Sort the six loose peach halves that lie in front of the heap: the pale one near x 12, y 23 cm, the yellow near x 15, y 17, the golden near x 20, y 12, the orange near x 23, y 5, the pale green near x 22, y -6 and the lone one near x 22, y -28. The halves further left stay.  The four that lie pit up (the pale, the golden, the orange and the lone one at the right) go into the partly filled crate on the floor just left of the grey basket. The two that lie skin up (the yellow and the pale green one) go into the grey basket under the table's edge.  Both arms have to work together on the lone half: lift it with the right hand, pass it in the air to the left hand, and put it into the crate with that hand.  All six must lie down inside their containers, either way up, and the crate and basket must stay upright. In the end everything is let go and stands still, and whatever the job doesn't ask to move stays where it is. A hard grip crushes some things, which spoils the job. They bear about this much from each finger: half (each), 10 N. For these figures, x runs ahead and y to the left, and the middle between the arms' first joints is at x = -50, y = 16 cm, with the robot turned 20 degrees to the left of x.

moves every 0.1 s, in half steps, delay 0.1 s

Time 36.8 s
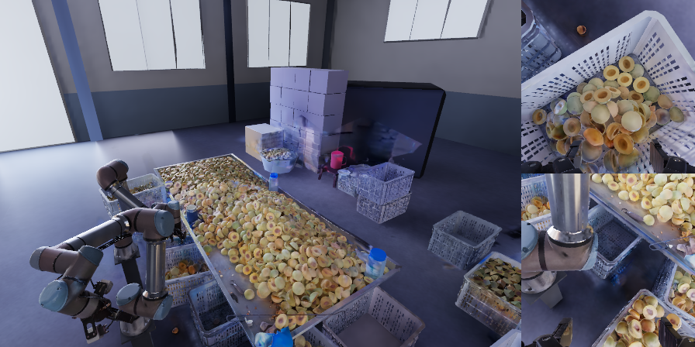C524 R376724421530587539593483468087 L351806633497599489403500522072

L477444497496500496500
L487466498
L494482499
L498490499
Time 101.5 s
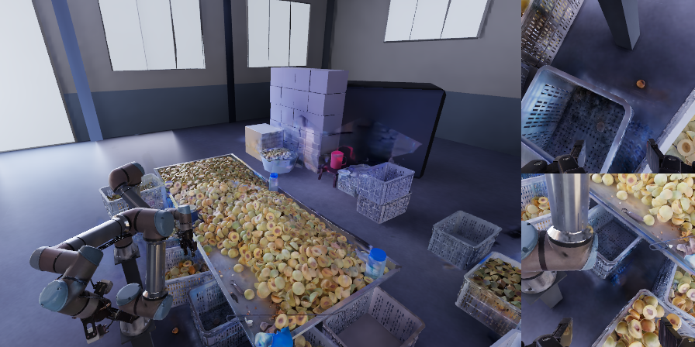C524 R376724421530587539593483468087 L398791577509595471419523554066

L705528493529496501500
L719538496533496501500
L728550500535496502500
L724558505535496502500
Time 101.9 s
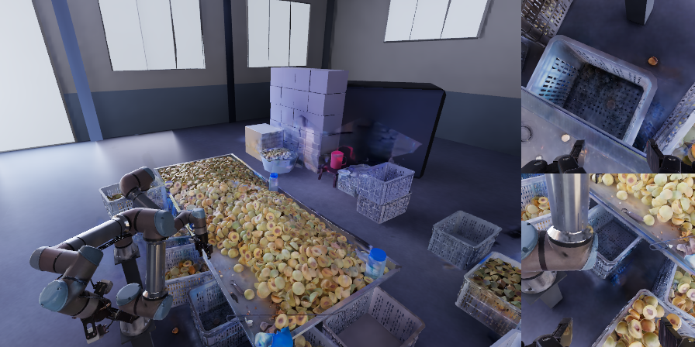C524 R376724421530587539593483468087 L423794576509598483418516555066

L713566508535496502500
L695570513533496501500
L675572516530496502500
L654572519529498501500
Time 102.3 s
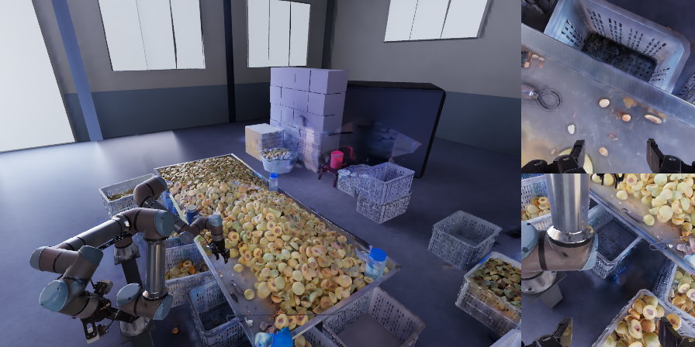C524 R376724421530587539593483468087 L448802576508600498417508555066

L631568521526498502500
L608560521521498502500
L584550520518498500500
L559536516513500500500
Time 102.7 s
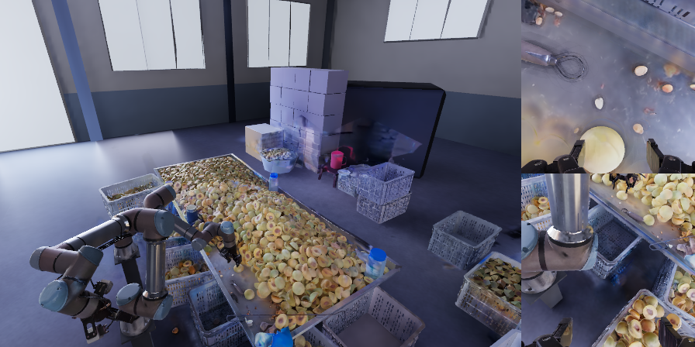C524 R376724421530587539593483468087 L463810578507599508416502555066

L538524513509500500500
L522514509
L513508506
L506504505
